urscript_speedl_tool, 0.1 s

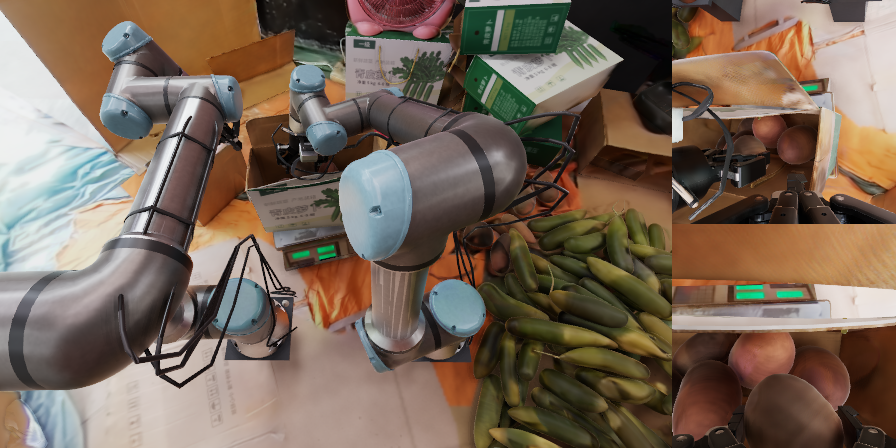R -118 823 622, -15 99 -3, -97 -16 -16, 75. L -255 663 580, 37 93 6, -91 38 -16, 0. Camera 1128, -2 88 47, 100 2 0

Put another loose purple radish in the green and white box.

speedl(in_tool([0.000, -0.004, 0.013, 0.00, 0.00, 0.00]), a=5) # right
rq_move(152) # right
speedl(in_tool([0.000, 0.000, 0.000, 0.00, 0.00, 0.00]), a=5) # left
rq_move(255) # left
